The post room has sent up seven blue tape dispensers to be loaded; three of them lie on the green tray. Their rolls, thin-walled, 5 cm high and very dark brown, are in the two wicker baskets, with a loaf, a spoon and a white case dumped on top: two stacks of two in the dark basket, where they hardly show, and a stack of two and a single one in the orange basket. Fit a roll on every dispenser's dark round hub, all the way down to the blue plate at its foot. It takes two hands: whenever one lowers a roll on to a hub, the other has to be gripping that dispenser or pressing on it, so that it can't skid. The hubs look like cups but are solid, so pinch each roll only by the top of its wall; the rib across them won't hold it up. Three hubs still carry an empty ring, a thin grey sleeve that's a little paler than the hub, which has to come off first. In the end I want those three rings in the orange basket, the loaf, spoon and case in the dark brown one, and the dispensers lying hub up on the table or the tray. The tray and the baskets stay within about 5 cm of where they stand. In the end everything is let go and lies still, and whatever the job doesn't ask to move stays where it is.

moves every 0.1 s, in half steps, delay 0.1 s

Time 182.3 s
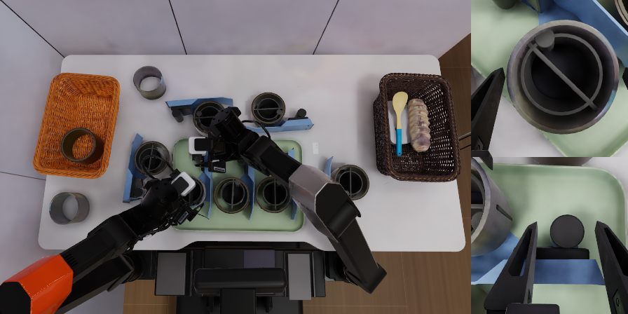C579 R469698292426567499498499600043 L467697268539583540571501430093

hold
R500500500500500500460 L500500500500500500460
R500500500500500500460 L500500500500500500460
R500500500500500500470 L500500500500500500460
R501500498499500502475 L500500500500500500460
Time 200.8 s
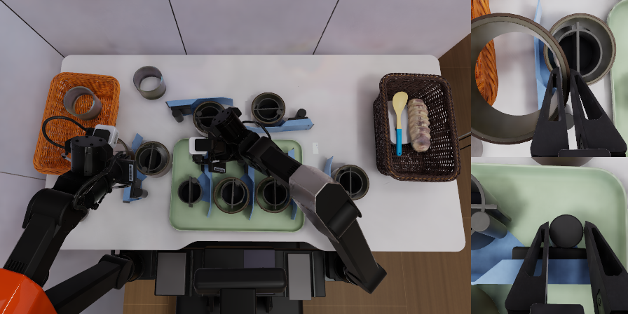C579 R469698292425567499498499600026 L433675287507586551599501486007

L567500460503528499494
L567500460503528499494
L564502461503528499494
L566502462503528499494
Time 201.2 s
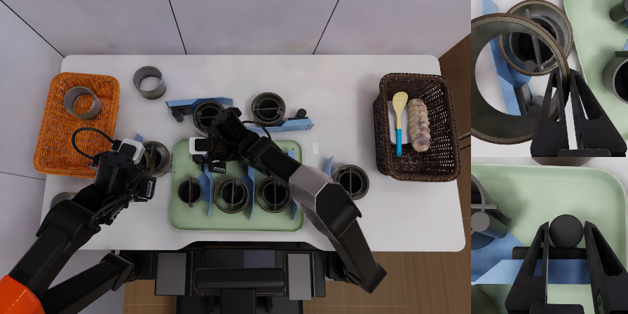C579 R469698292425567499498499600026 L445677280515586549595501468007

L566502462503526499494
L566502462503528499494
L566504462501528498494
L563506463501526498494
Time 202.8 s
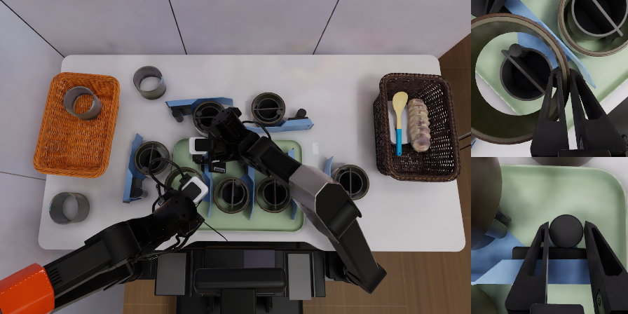C579 R469698292425567499498499600026 L475681262536585539573501432007

L502514501
L500512500
L499506502
hold
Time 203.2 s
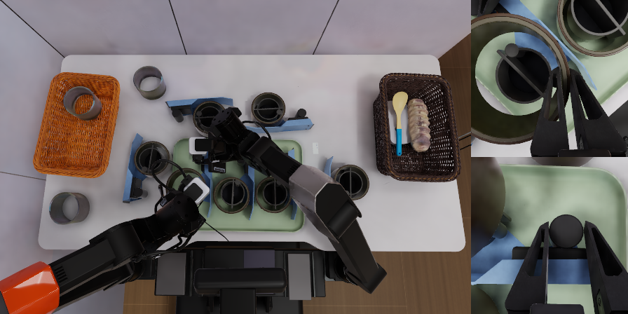C579 R469698292425567499498499600026 L476683262535585539573501431007

hold
hold
L503508497
L504520491
L502532490
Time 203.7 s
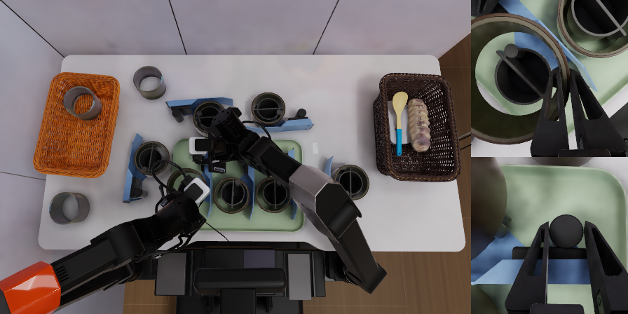C579 R469698292425567499498499600026 L476684262536585539573501432007

L501538494
L499536497
L498534499
L500528500
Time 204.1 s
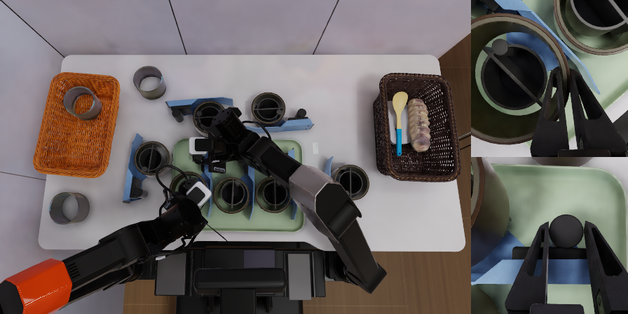C579 R469698292425567499498499600026 L476690261536585539573501432007

L500524500
L500520500
L500518500
L500516500
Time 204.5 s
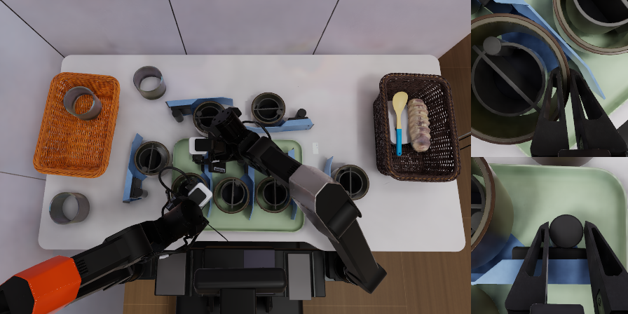C579 R469698292425567499498499600026 L476695261536585539573501432007

L498516499
L498516499
L500516500
L500514500
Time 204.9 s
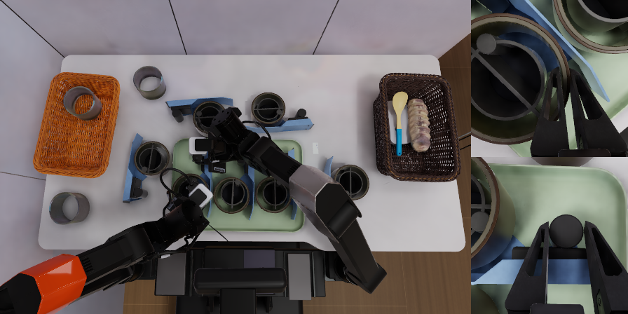C579 R469698292425567499498499600026 L476697261536585539573501432007

L500512500
L500508500500502500514
L499504502500502500506
hold
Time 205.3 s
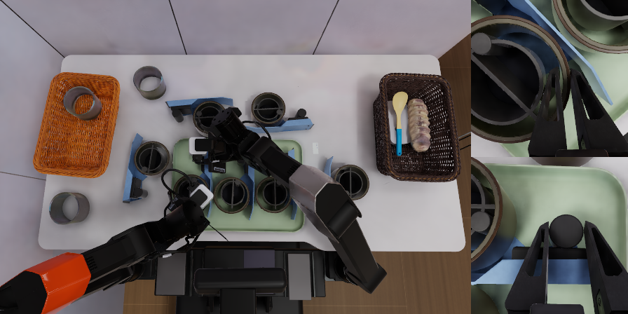C579 R469698292425567499498499600026 L477699260536585539572501431012

hold
hold
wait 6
R500498500500500500515
R500498500500500500515
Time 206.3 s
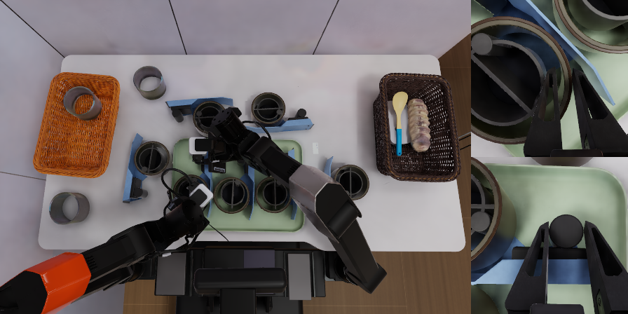C579 R469698292425567499498499600026 L476699261536585539572501431012

R500500500500500500513
R500500496
R498500495
hold
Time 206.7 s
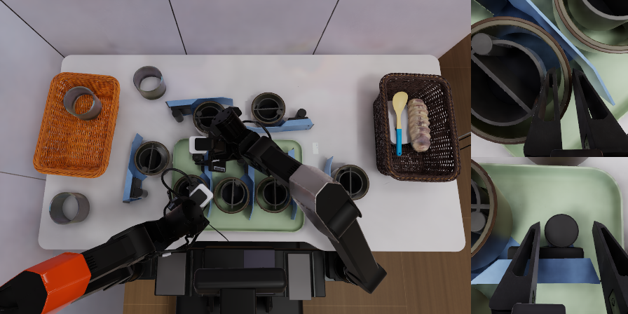C579 R469698292426567500499498600039 L476699261536585539572501431012

hold
R499486497 L500486500
R500472500 L500472500
R500450500 L502450501
R497430503 L502432501
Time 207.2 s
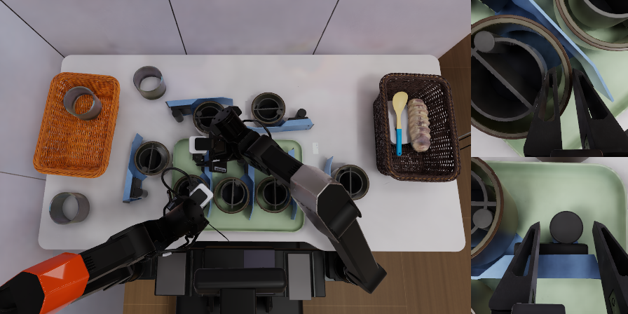C579 R470697291427569498498501600039 L476697260534586538572501431012

R513428500504504502500 L482436501502490496505
R532434497504510502500 L461448499502480496505
R555446490501516498500 L439468498501474498509
R570456491502518496500 L428482498501472498507
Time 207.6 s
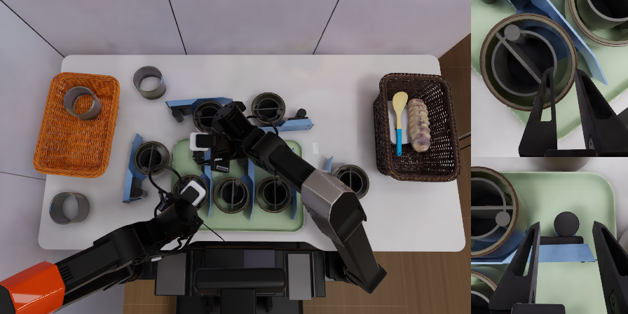C579 R474687290428569500502502600039 L471688260531586540578501437018

R574462488502518496505 L423490500502468496510
R572464487502520496505 L420496496501468498507
R572462487503520497505 L420494496503468499510
R572462487503518499500 L422494497501468498507
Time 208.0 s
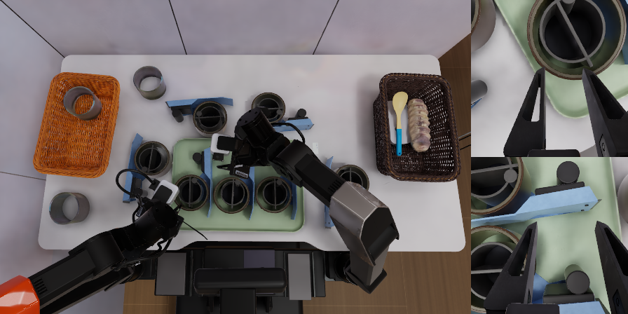C579 R488683288433574508515503599044 L458687261522586546589501455030

R574464488503518499500 L422494497502468496510
R574466488503520497500 L421496499501466498507
R574466488502520496500 L419496498503466499511
R573466485502518496500 L419496498503466499507
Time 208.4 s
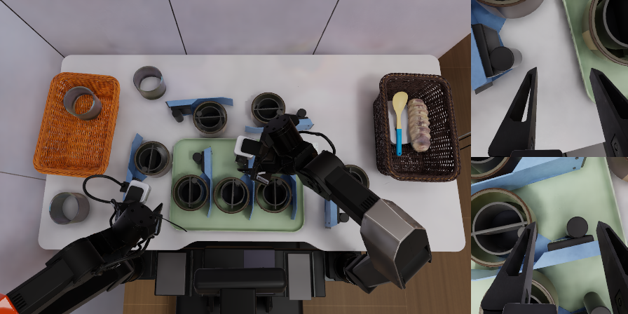C579 R502679285437576515528503596046 L443688260512586549597501475042

R574466488502520496506 L418498495501466498510
R573468485502520496506 L420498496501464498507
R573468485502518496506 L420498496503464499510
R575470486503518495500 L420498496503464499507
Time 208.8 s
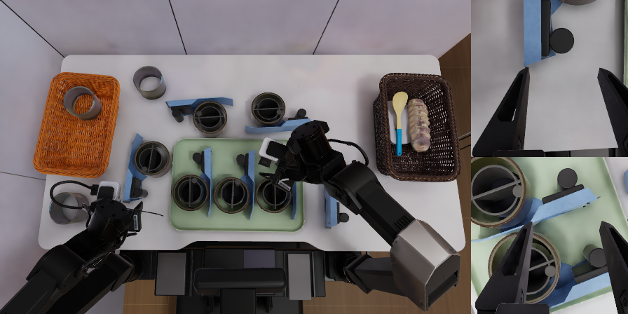C579 R517675282443579522539503592051 L429688260501586550600501497055

R574470488503520495500 L418498495501462498510
R573470485502520496500 L418498497500462500507
R568472487502518496500 L416498496502460501511
R562474489502516496500 L418500497502460501508
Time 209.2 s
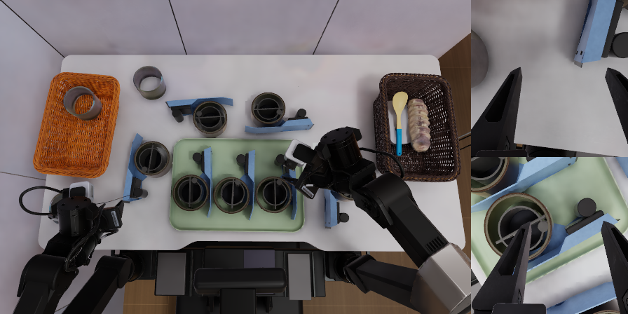C579 R531672280450582527551503586053 L414688260491587549598501517067

R550478492503514497500 L418500495502462501510
R543480493503512497500 L420500496500462500507
R535482496503510497505 L427502495498464499508
R530484496503508499505 L437504497498470499505
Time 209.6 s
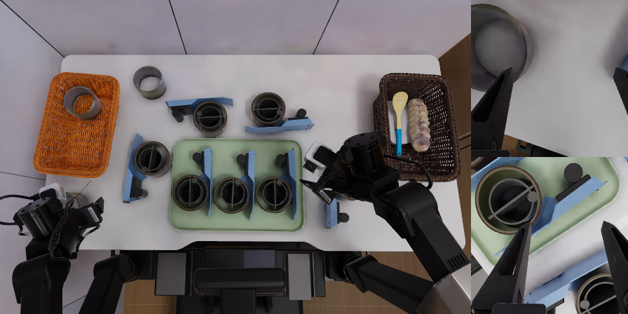C579 R541670277456585530559502581054 L400688259480586546592500539080

R522484499504506500500 L448504498498476499506
R520484500504506500500 L454502499498480499500
R515486500504504500500 L463500498498484499505
R515486500 L469500501500486500500
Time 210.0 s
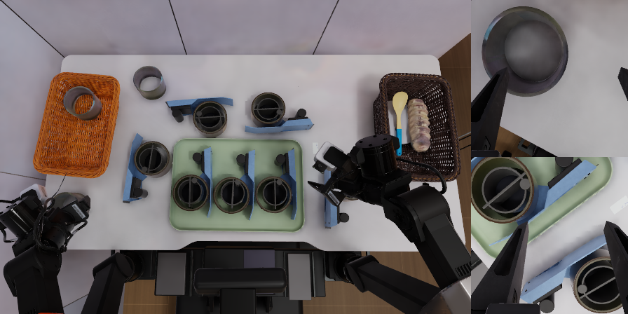C579 R545669277458585531562502578058 L391689258474587542585500552087

R515488500504504500500 L475500502500490500500
R515488500504504500500 L479500501500490500500
R513488500504504500500 L482500501500492500500
R513488500 L482500501500492500500
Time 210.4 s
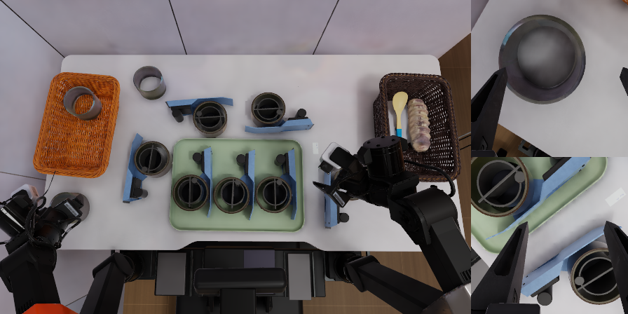C579 R548668276460586532564501577058 L387689258471587540582500558089

R506488501 L482500501500492500500
R503490503 L482498501500494500500
R500492504 L485498500500494500505
R500492504 L487498500500494500505
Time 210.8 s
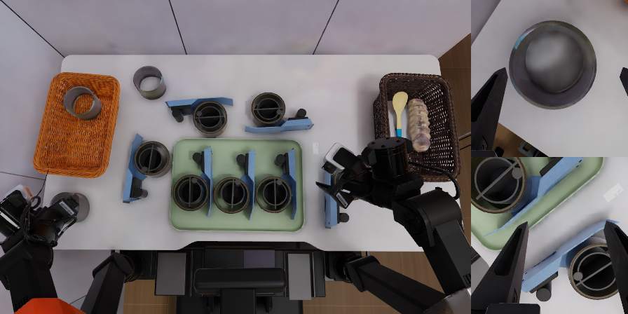C579 R549668276460586532564501577058 L384689258470587538579500561090

R498492504 L493498501
R498492504 L495498502
R499494502
hold
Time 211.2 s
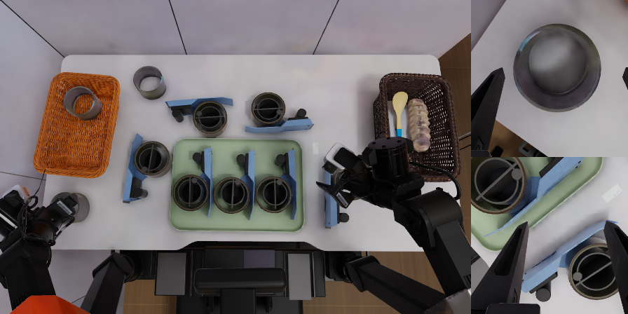C579 R549667276460586533564500577058 L383690258469587538578500563093

hold
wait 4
L498510499
L496520498
L497526497
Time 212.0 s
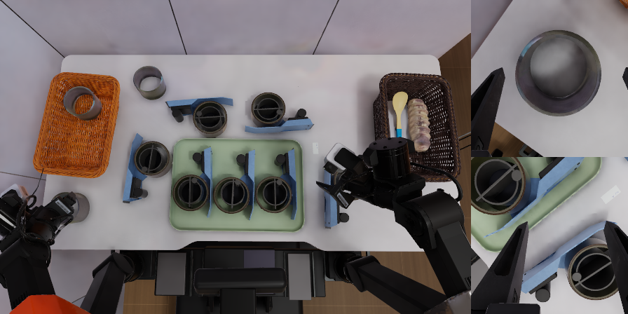C579 R549667276460585534564500577058 L382689258468586539578500563093

L500528496
L502526496
L502522496
L503520499
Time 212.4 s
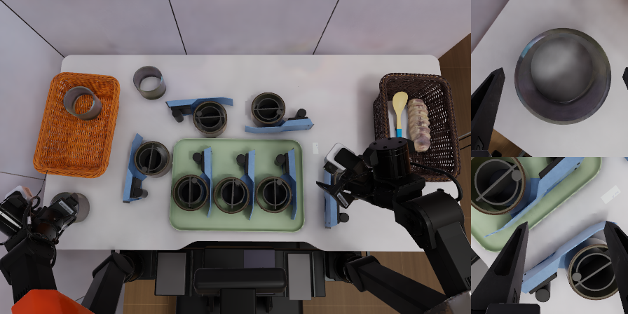C579 R549667276460585534564500577058 L381694258468587539577500563093

L503518499
L503518497
L503518497
L503516499
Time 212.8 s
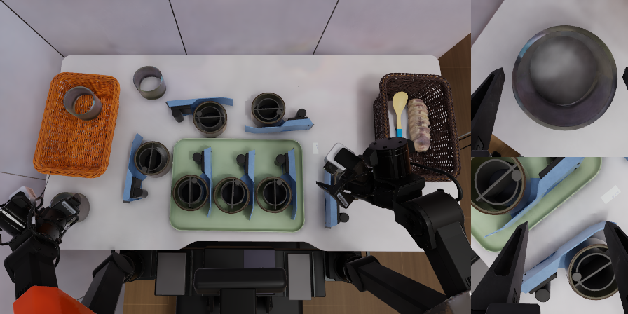C579 R549667276460585534564500577058 L381697258468587539577500563093

L503516499
L503510499
L503506497
L503504499
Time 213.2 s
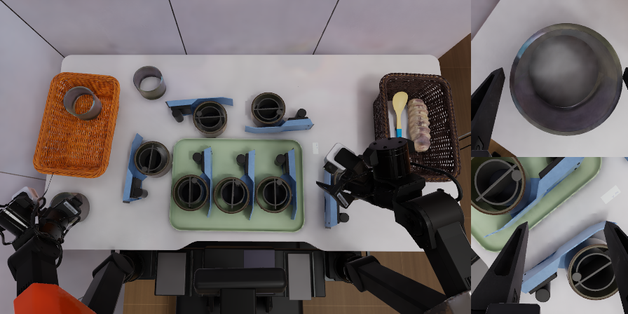C579 R549667276460585534564500577058 L381698258468587538577500563093

L503504499
L503504499
L503502499
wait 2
L501502498500500500460
L500502500500500500460
L502500501500500500460
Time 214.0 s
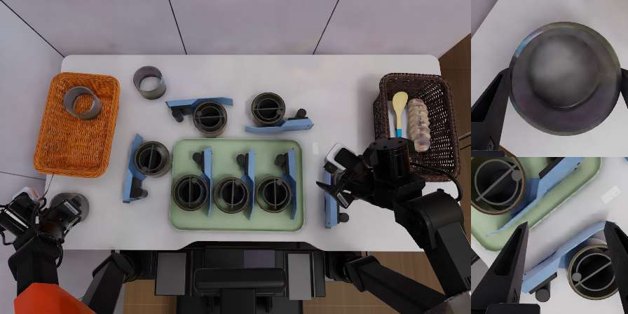C579 R549667276460585534564500577058 L381699258468587538577500563082

L502500501500500500460
L500500500500500500460
L500482500
L500464500
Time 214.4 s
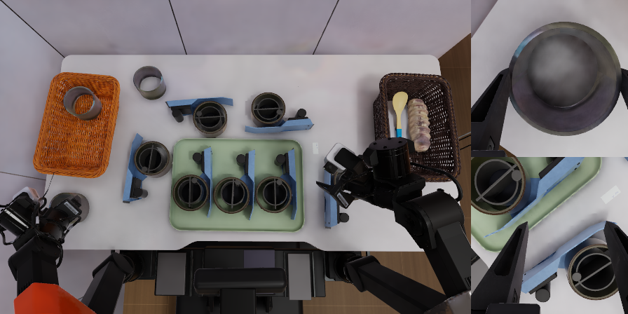C579 R549667276460585534564500577058 L381699258469587538577500563082

L500424500
L497390503
L494378522504502506490
L495386535505502504490
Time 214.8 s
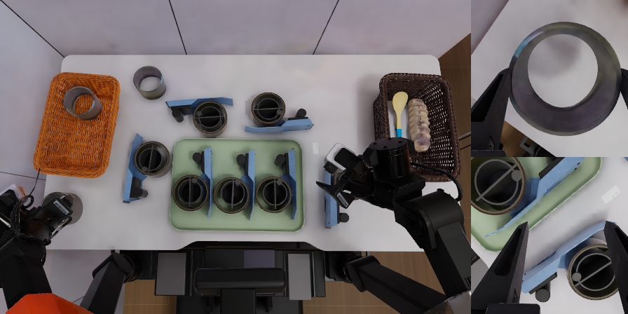C579 R549667276460585534564500577058 L382685258470588537577500563082

L501426555504512502490
L501464569500518500490
L502492576496518498490
L503504579495516497490
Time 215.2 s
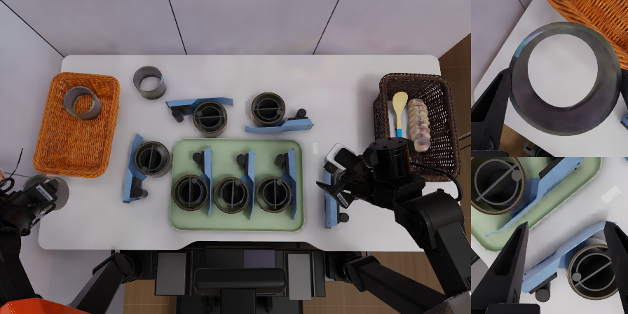C579 R549667276460585534564500577058 L382671268470586541582501557082

L504506581496516498490
L503506583498518499490
L500506575498516499490
L501506569498514499490
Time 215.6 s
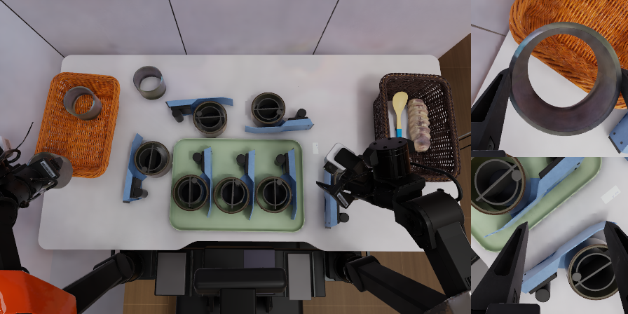C579 R549667276460585534564500577058 L382671282475587543587501549082

L502506558498512499490
L501506551500510500490
L500504542500508500490
L501502536500506500490
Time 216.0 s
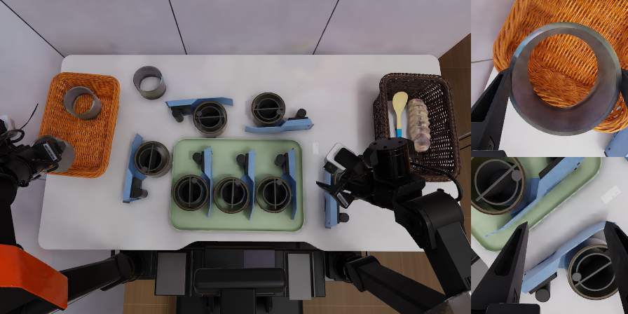C579 R549667276460585534564500577058 L383672291478587544591501542082

L500502529500506500490
L501504522
L501508518500504500490
L501508516
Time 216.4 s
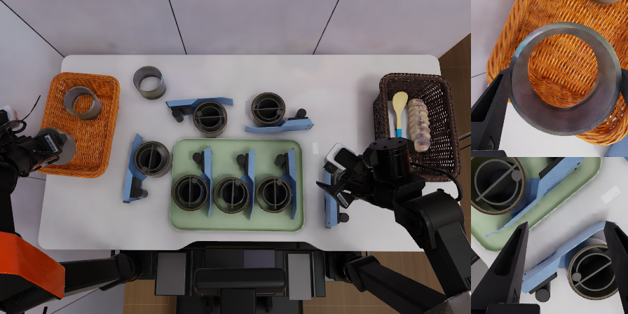C579 R549667276460585534564500577058 L383673296480587545592501540082

L501512512
L501514507
L501514503
L500512500
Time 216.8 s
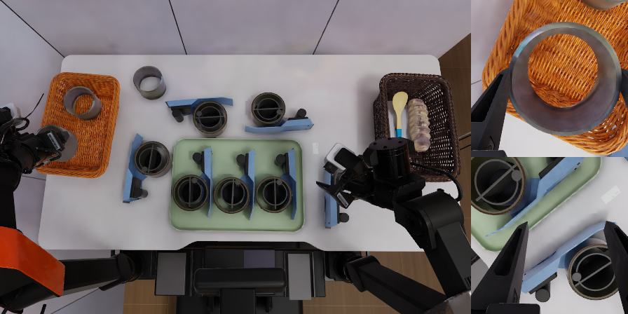C579 R549667276460585534564500577058 L383674298480587546592501539082

L500506500
hold
L499496502
L499496502
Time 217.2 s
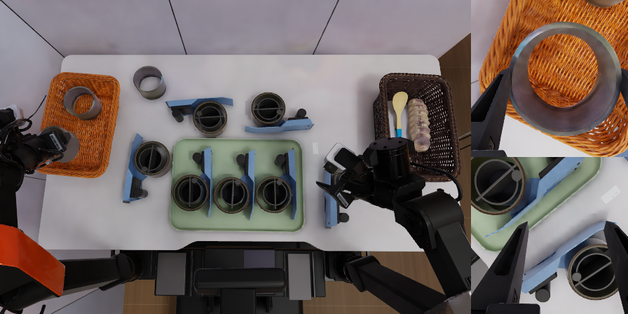C579 R549667276460585534564500577058 L383676298480587545592501539082

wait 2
L501514503
L500528504
L504544502
L503546503
L504544502
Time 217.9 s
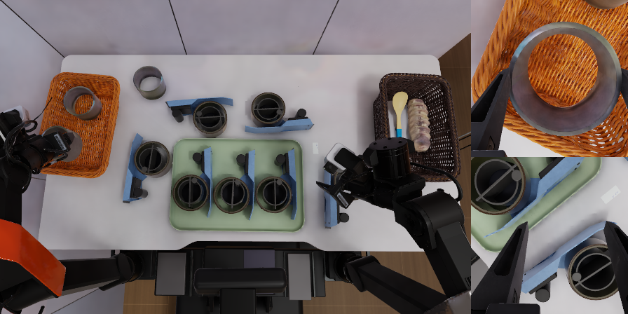C579 R549667276460585534564500577058 L382681299480586546592501538082

L503538503
L504534502
L502530501
L501524498
